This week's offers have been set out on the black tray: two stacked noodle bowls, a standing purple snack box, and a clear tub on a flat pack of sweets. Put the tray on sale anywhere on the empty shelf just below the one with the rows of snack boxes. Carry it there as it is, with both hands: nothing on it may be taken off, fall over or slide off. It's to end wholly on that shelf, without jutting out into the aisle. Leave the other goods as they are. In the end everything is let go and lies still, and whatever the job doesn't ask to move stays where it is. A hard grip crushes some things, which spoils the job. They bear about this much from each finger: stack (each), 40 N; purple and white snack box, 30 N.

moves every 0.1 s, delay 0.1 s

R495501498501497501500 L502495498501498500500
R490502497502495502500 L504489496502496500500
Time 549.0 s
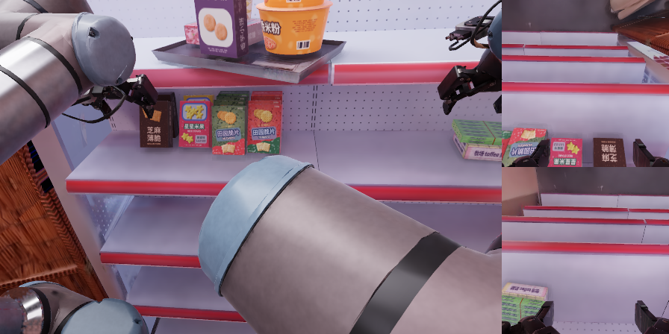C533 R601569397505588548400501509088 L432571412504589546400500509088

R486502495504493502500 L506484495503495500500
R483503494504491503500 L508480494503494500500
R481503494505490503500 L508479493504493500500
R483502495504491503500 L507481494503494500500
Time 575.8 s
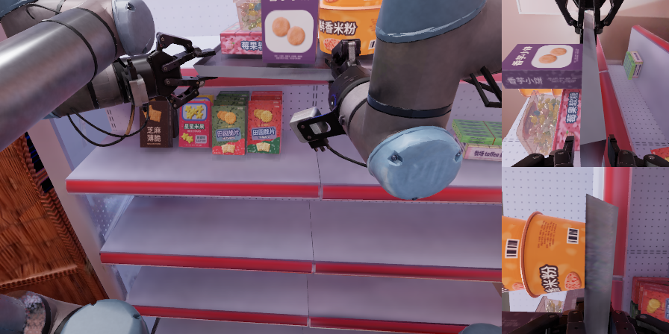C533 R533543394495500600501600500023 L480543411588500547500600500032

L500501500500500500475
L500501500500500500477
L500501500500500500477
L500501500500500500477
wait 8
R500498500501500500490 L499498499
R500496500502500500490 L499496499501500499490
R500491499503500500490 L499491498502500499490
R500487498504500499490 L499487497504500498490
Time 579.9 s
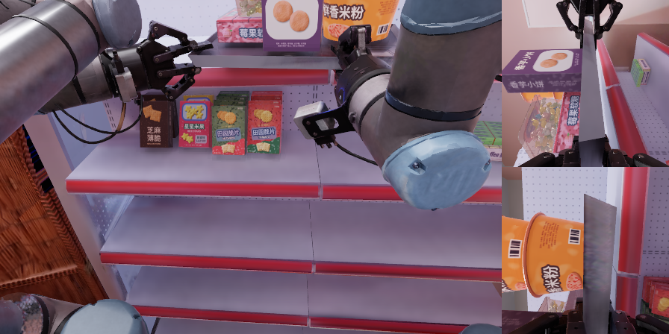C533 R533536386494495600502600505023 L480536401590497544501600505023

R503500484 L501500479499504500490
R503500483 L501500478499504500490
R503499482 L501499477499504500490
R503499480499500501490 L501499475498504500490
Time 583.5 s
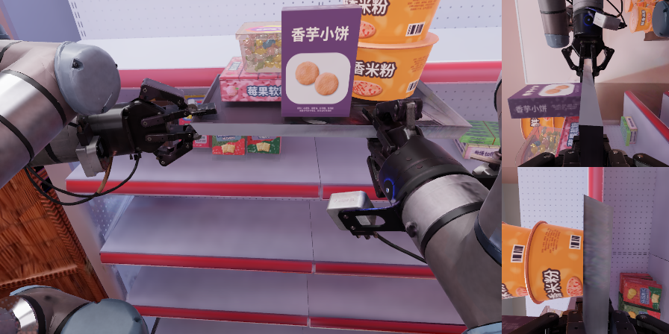C533 R539551355493498600500600502024 L484551363599499517501600503023

R503522499 L501521497
R503523499 L501523497
R503525499500502500490 L501524497500501500490
R503525499 L501525497
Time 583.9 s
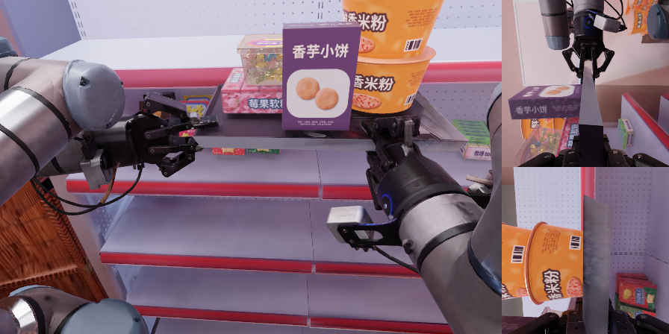C533 R539556355494497600500600503024 L484556362599499516501600503023

R503526499 L501526497
R503526499 L501526497500502500490
R503526499 L501526497
R503521499 L501521497
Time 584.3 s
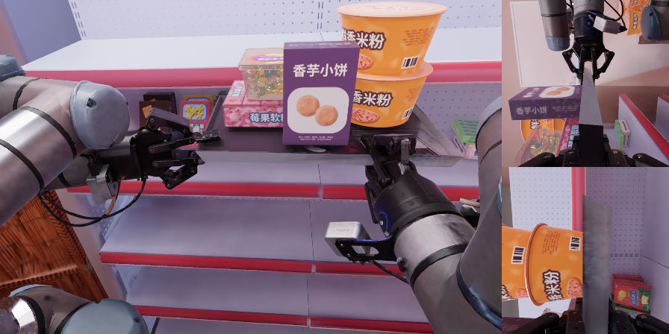C533 R539561355495497600500600503024 L485562362599499515501600503023

R502521498500502499490 L501521498
R502521498500504499490 L501521498499502501490
R502523498500505499490 L501523498
R502525498499505499490 L501525498
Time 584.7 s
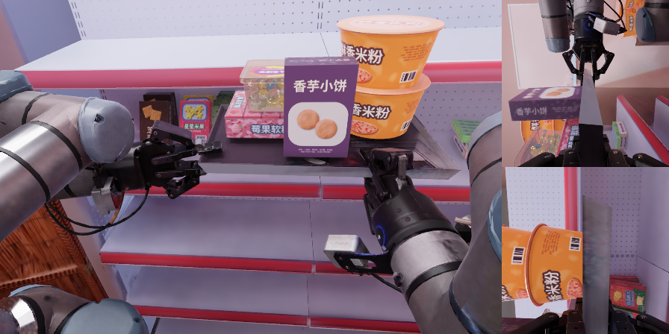C533 R540566354496497600500600503024 L485566362599499514501600503023

R502526498499505499490 L500526499499502500490
R502526498499505499490 L500526499
R502526498500505499490 L500526499500503500490
R502527498500505499490 L501526499
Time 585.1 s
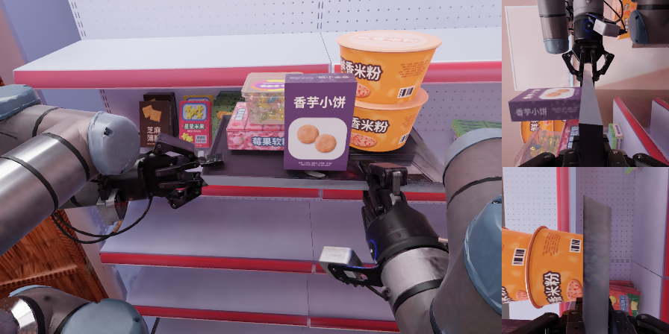C533 R540573354501497600500600503024 L485573361599499512501600503023

R502522498500504499490 L501521499
R502522499500503499490 L501522499
R501522500 L500522499
R501523501499502499490 L500523500499502500490
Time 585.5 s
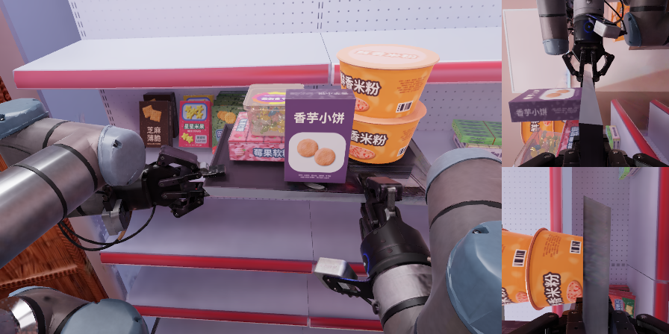C533 R540577354504497600500600503024 L485577361599499511501600503023

R501525501 L500525500
R501526501 L500526500
R501526501500502500490 L500526500
R501526502 L500526500
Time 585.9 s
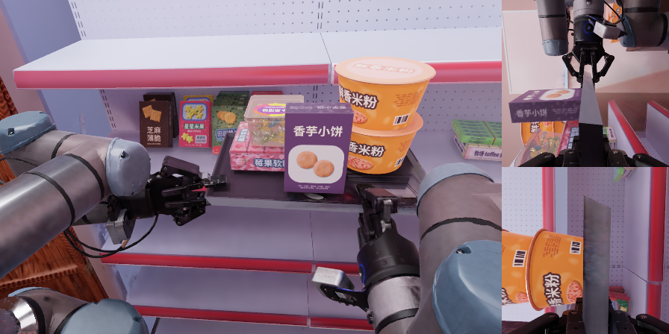C533 R540583354505497600500600503024 L485583362600499510501600503023

R501526502 L500526500
R501526502500502499490 L500526500
R501526503 L500526500499501501490
R501526503 L500526501
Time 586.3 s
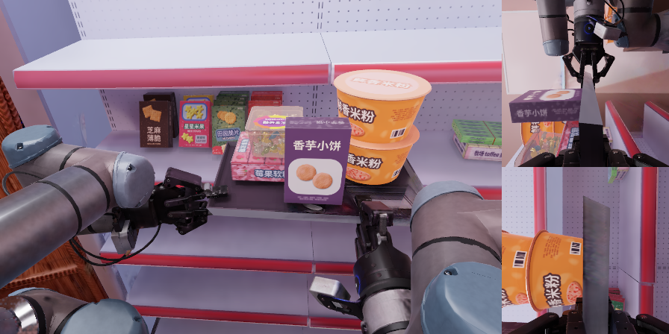C533 R541589354506497600500600503024 L485589362600499510501600503023

R501526503499502499490 L499527501
R500526503 L499527501500502500490
R500526503 L499527501
R500526503500502499490 L499526501
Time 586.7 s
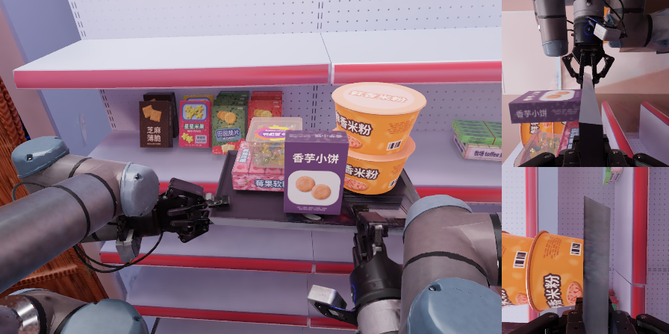C533 R541594355508497600500600503024 L485595363600499509500600503023

R501526503 L500526501
R501521502 L500520500
R501521502 L500520500
R500521502500502499490 L499521500
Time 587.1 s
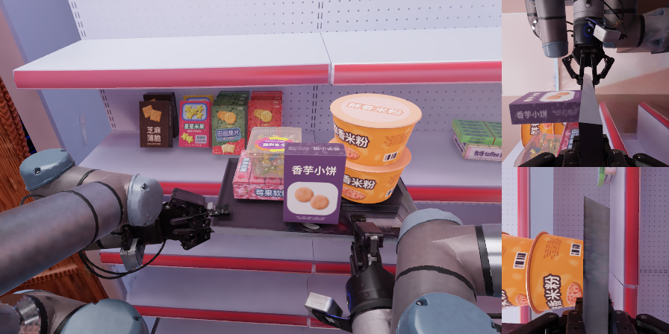C533 R541600356509497600500600503024 L485600363600499508501600504023

R500523503 L499523501
R500524503 L499525501
R500525503 L499526501499501500490
R500526503499502500490 L499526501
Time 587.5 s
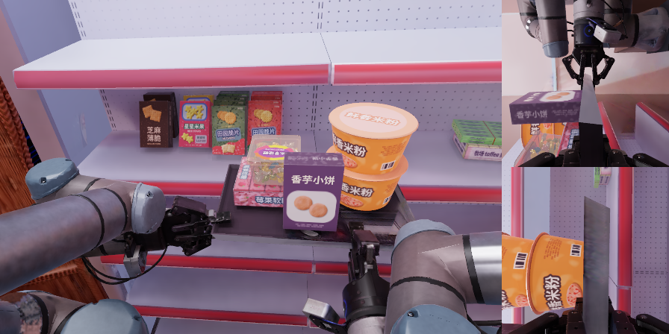C533 R541605357510497599500600503024 L485605364600499508501600504023

R500526503 L499526501
R500526503 L499526501
R500520503 L499520500
R500520502 L500520500
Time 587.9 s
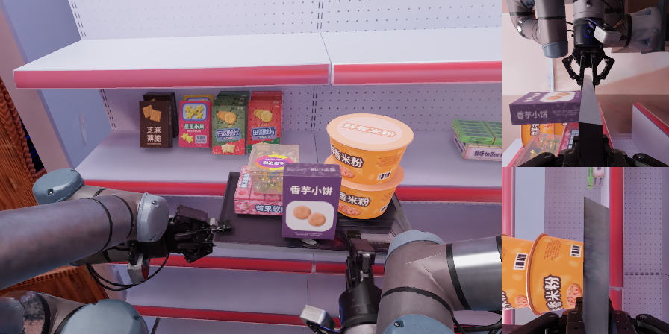C533 R540611357512497599500600503024 L485611365600499508501600503023

R500521502 L500521499
R501523501500501499490 L500523499499501501490
R500524501 L500524499
R500525501 L500525499
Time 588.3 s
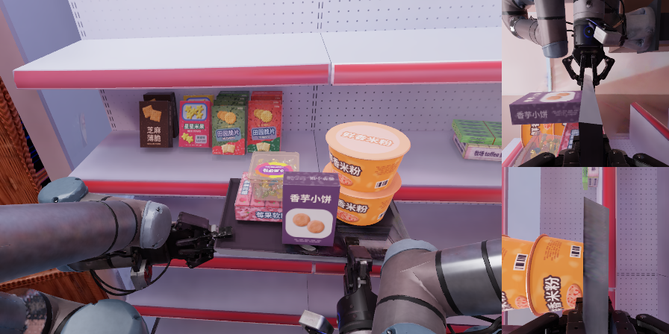C533 R540616358512497599500600503024 L485616365600499507501600503023

R500525501 L499526499
R500526501 L499526499
R500526502 L499527499
R500520501 L499521498
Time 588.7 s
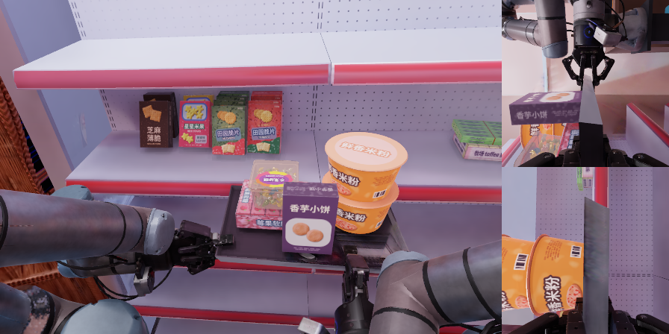C533 R540622358513497599500600503024 L485621366600499507500600503023

R500520501 L499521498
R500521500 L499521498
R500523499 L499523498
R499524499 L499525498
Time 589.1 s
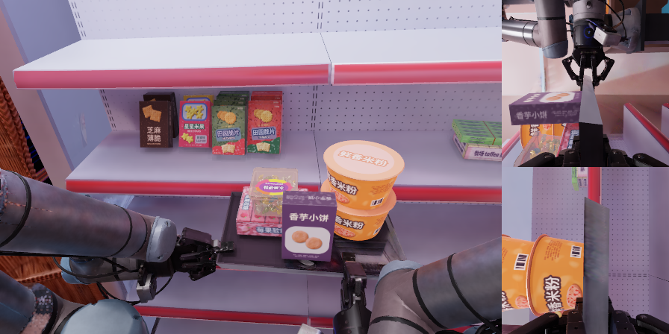C533 R540627359513497599500600503024 L485627366600499507500600503023

R499525499 L499526498
R499525499 L499526498
R499525499 L499526499
R499525499 L499526499
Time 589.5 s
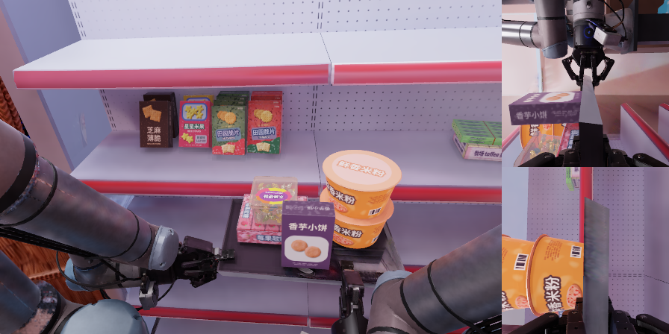C533 R540632358513497599500600503024 L485632366600499507500600503023

R499520499 L499520499
R498520499 L498520500500499500490
R497520499500498499490 L497520502500498500490
R496522499 L496522504500497500490
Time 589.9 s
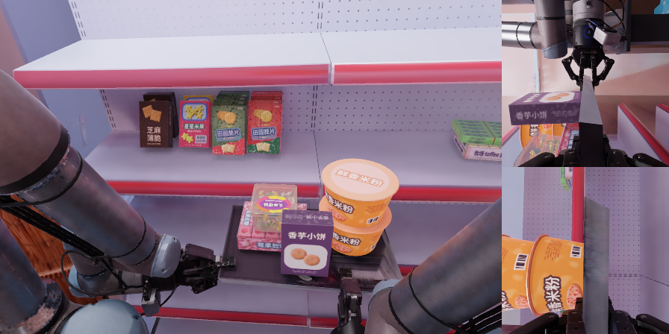C533 R540638358513497599500600503024 L484638366600499507500600503023

R495523499 L496523505499497500490
R495524499 L496524506499497500490
R495524499 L496524506499497500490
R495524499 L496524506499497500490
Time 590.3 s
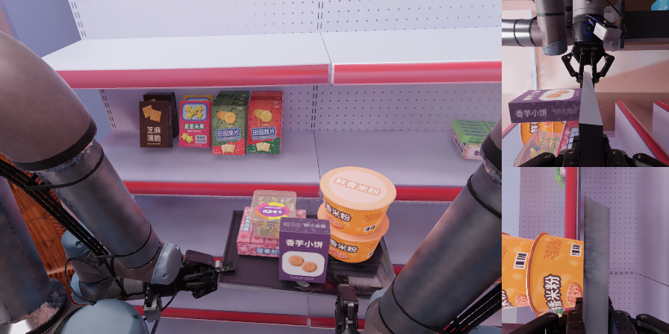C533 R539643358512497599500600503024 L484643367600499509500600503023

R496520499 L496520505
R496520500499499500490 L496520505499497500490
R495521500 L496521506499497500490
R495522500499498500490 L495522506499497500490
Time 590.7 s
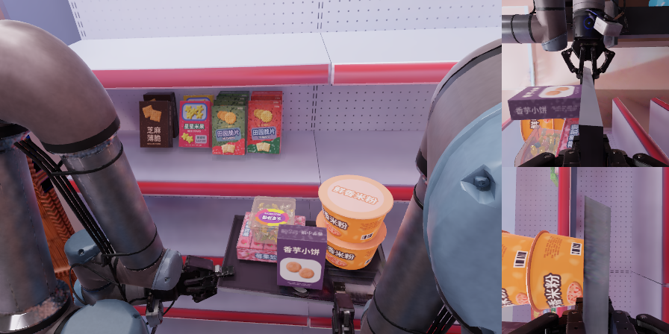C533 R538648358512497599500600503024 L483648368599499511500600503023

R494523500 L495523507500497500490
R494524500 L495523507500496499490
R494524500 L495523508500496499490
R494524501 L495523508500496499490
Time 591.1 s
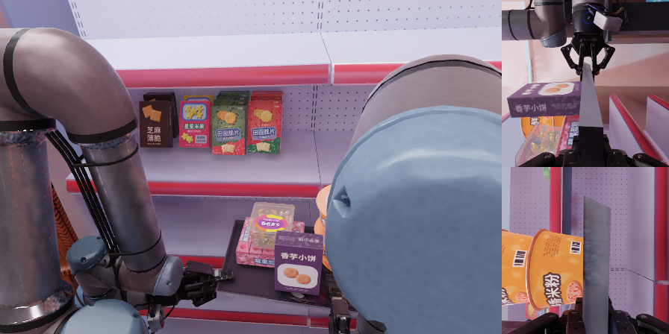C533 R536653359511498599500600502024 L482653370599499513501600503023

R495521500 L495520506499497500490
R494520502 L494520507499497500490
R493520503 L494520509499497500490
R492520504 L493520510500496500490
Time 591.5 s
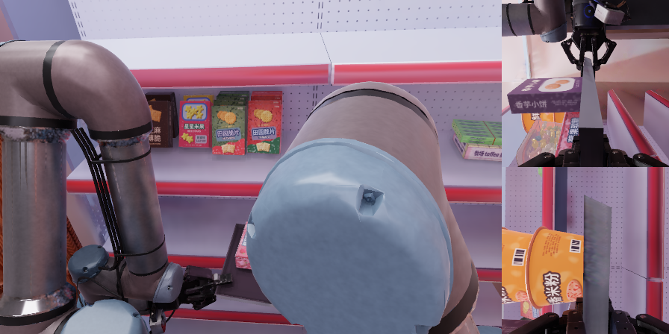C533 R535658359510498599500600502024 L481658372599499516501600503023

R492521504 L493521511500496500490
R491521505 L492521511500496500490
R491521505 L492521511500496500490
R491521505500501499490 L492521511500496500490
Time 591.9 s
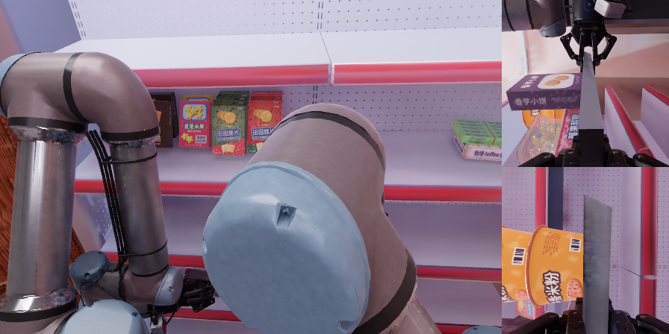C533 R533663360510498599500600502024 L479663374598499519501600503023

R491521505 L492521511500496500490
R490521505 L491520510499495500490
R489521505 L489520508499495500490
R488521505 L488520506499494500490
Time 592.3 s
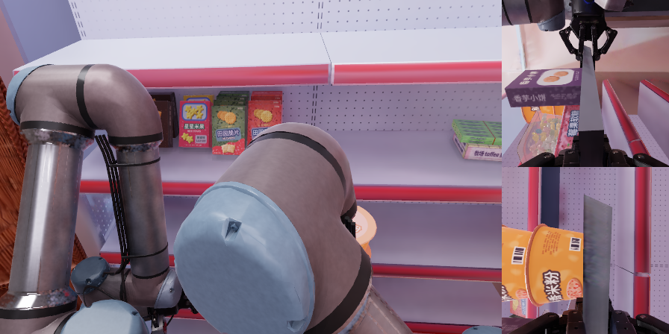C533 R531668361511498599500600502024 L477668377598499522501600503023

R487521505 L487520505499494500490
R487521505 L486521505500494500490
R487521505 L486521504500493500490
R487521505 L486521504500493500490
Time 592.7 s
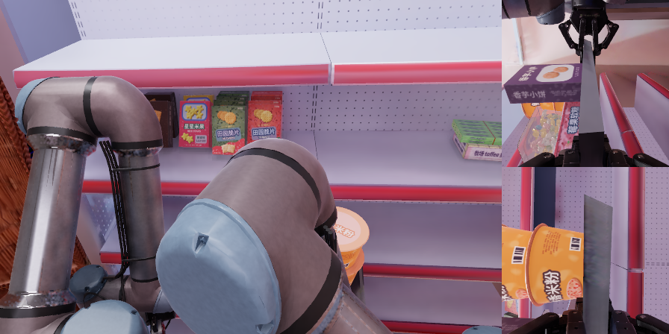C533 R528673363511497599501600502024 L474673379596499527501600503023

R487521505 L486521504500493500490
R489517504 L489516503499495500490
R491514507 L490514506499496500490
R492512511500499499490 L491512509499496500490
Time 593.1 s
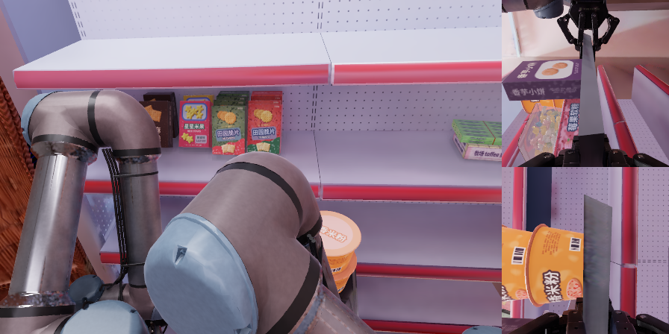C533 R525677364511497599501600502024 L471678380595499532501600503023

R492512515 L492511512499496500490
R492512518 L492511515499496499490
R492512519500498500490 L491511516499496499490
R492512520 L491511517499496499490
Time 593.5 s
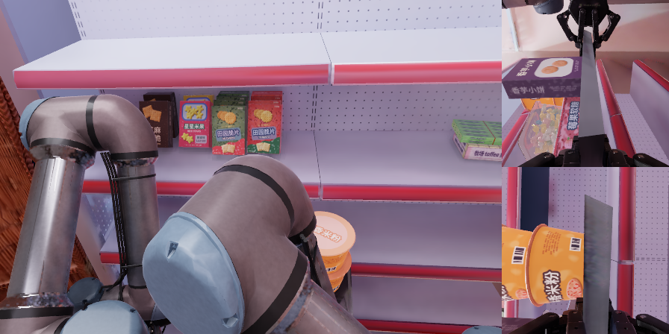C533 R523680367511497599501600503024 L469680383594498535501600503023

R492512520 L491511517500496500490
R493510518 L492510515500496500490
R494509519 L493509515500496500490
R495507520500498499490 L494507516500496500490
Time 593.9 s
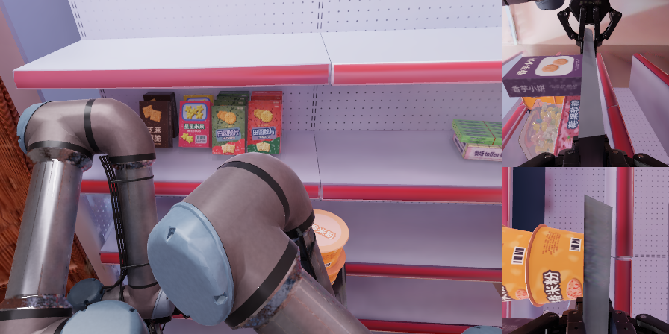C533 R521683372510497599500600503024 L467683387592498538501600503023

R495506522500497499490 L495506517499496500490
R495506523499497499490 L495505517499495500490
R495505523499497500490 L495505518499495500490
R495505523499497500490 L495504518499495500490
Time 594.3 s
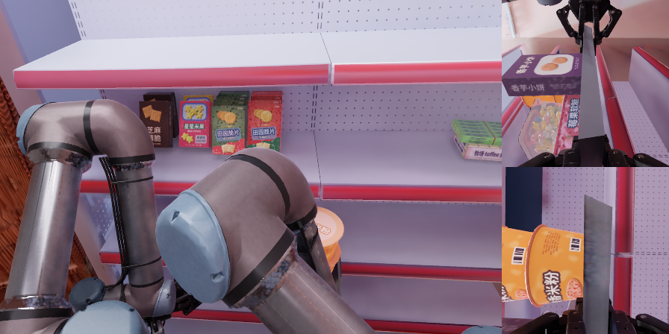C533 R520684377508497600501600503024 L465684392591498542501600503023

R496505523500496500490 L495504518499496500490
R496505524500496500490 L495504518500496500490
R496504519500497500490 L496503514500497500490
R497504519 L497503514500497500490
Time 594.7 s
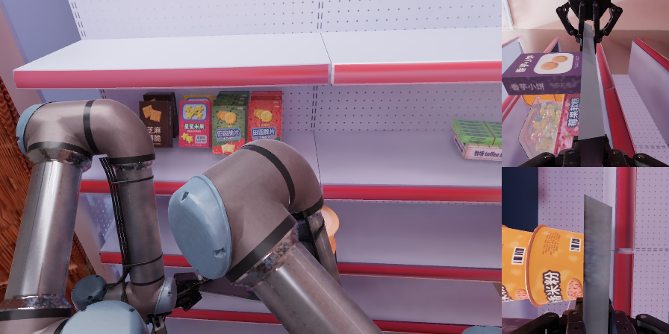C533 R519685384505497600501600503024 L464685397589498546501600503023

R497503519500497500490 L497502515500496500490
R497503521500497499490 L497502516499496500490
R498503522500497499490 L498502517499496500490
R498503523500496499490 L498502518499496500490
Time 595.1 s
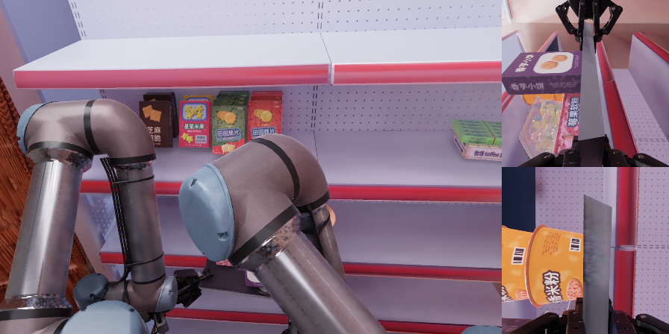C533 R518686388504497600500600503024 L463686400588498548501600503023

R498503523500496500490 L498502518500495500490
R497503524499496500490 L498502518500495500490
R497503524499496500490 L498502518500495500490
R497503519 L498502514500496500490
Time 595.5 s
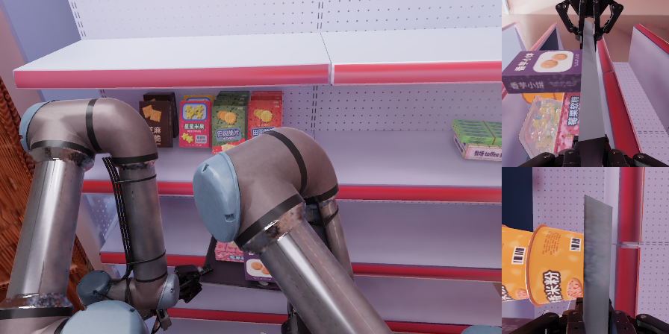C533 R518686393501497600500600503024 L462686405586498551501600503023

R498503519 L499503514499497500490
R498502519 L499503515499497500490
R499503521500498500490 L499503516
R499502522 L500502517500497500490
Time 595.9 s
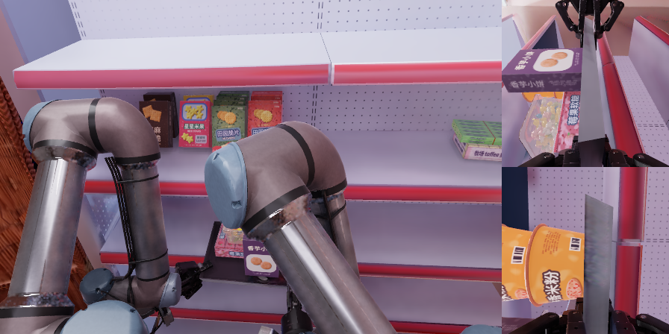C533 R518687398499498600501600502023 L462687408584498554500600503023

R499502522500497500490 L500502517
R499502520 L500502516500497500490
R499503518 L500502515
R499503517500497500490 L500502513500497500490
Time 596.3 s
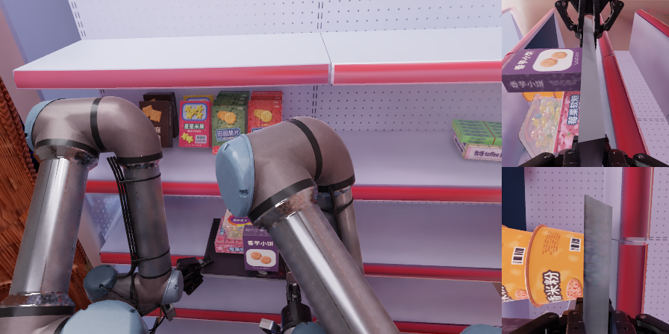C533 R518687404498497600500600503023 L462687413583498556500600503023

R499502515 L500501512
R499502514 L500501511
R499502512 L500501510499498500490
R499502509 L500501508
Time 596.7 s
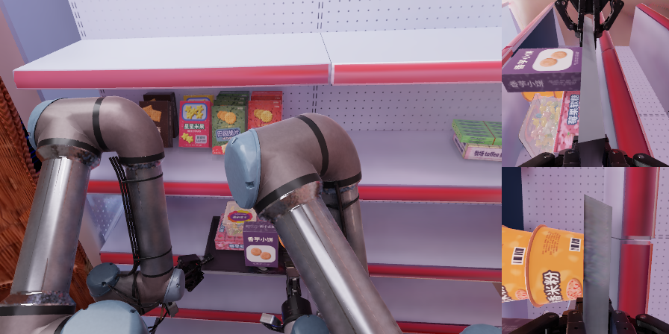C533 R518687408496497600500600503023 L461688416582498558500600503023

R499504506 L500503506
R498506504 L500504504
R498507503 L500506503
R498508502 L500507502
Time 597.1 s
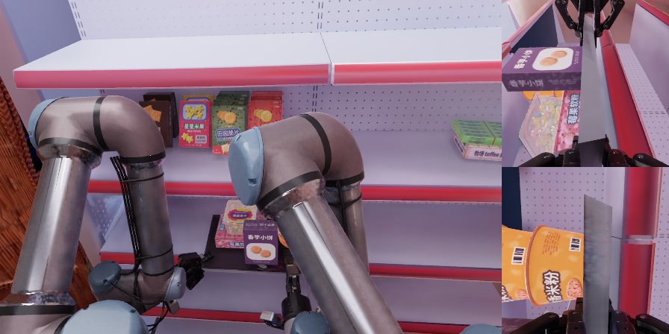C533 R518688410496497600500600503024 L461688418581498559500600503023

R499508502 L501507501
R499507501 L501507500
R499507501 L501506500
R499505500 L501505500
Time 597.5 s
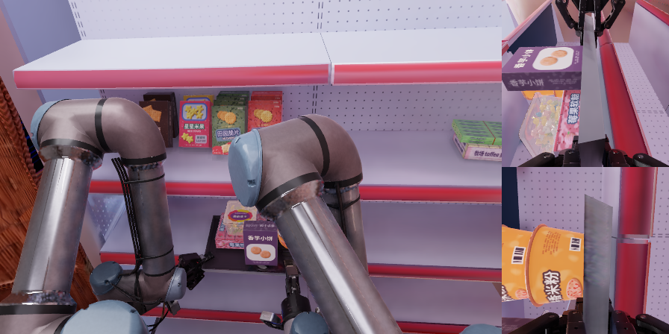C533 R517689410496497600500600503024 L461690418581498559500600503023

R499505500 L501505499
R499505500 L501505499
R499505500 L501505499
R499505500 L501505499
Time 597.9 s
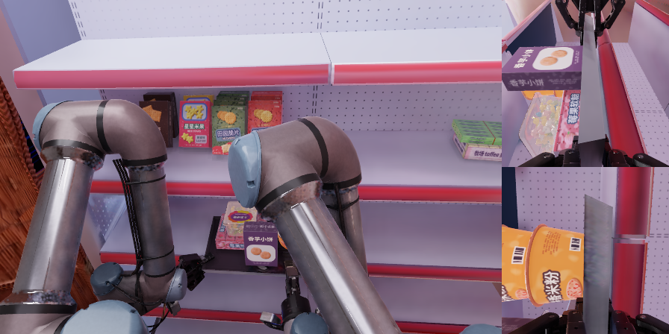C533 R517690411496497600500600503024 L461691419581498559500600503023

R499505500 L501505499
R499505500 L501505499
R499505500 L501505499
R499505499499499500490 L500505498
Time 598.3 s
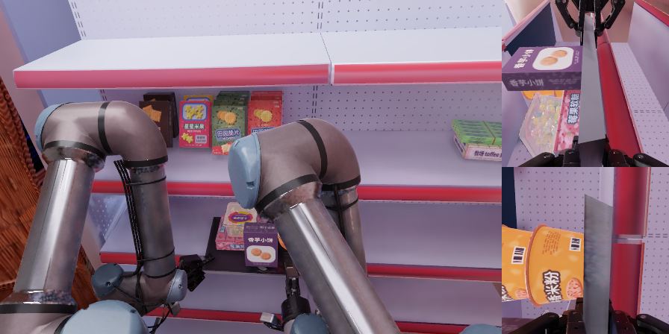C533 R517691411496497600500600503024 L461692419581498559500600503023

R498505499 L500505498499500500490
R498505499498499500490 L500505498
R498505499 L500504498498500500490
R499504499 L501503499
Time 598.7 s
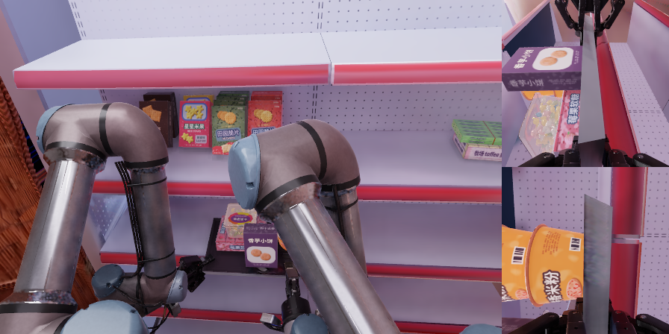C533 R517692411495498600500600502024 L461693419581498559500600502023

R499503499 L501502499
R499502499 L501502499
R499502499
R499501499
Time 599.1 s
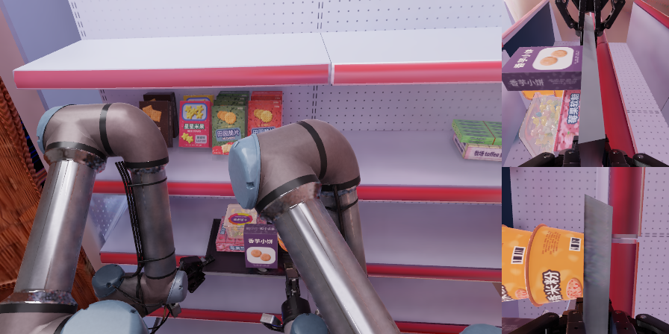C533 R517693411495499600500600501024 L461693419581499559500600501023

R499501499
R499501499
R499501499
R499501499499500500514 L501500498499501500514
R499501499499500500513 L501500498499501500514
R499501499499500500513 L501500498499501500514
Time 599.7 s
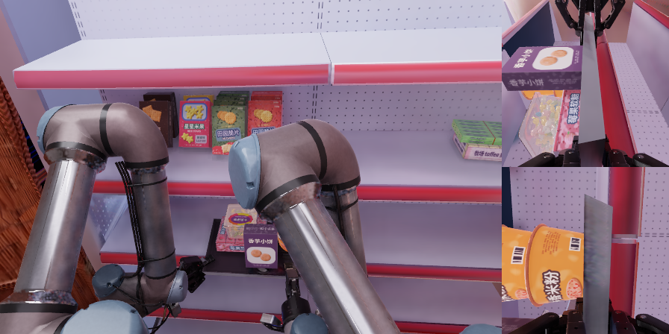C533 R517693411495499600500600501024 L461693419581499559500600501023

R499501499499499500513 L500500498500501500514
R499502499499500500509 L500500499500500500511
R500502499
R501502499
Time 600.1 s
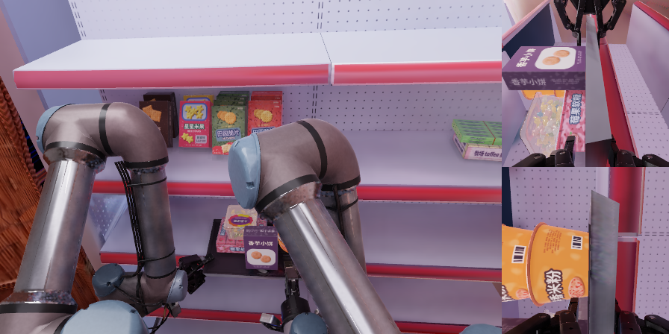C533 R517693411495499600500600501037 L462693419581499559500600501037

hold
hold
hold
hold
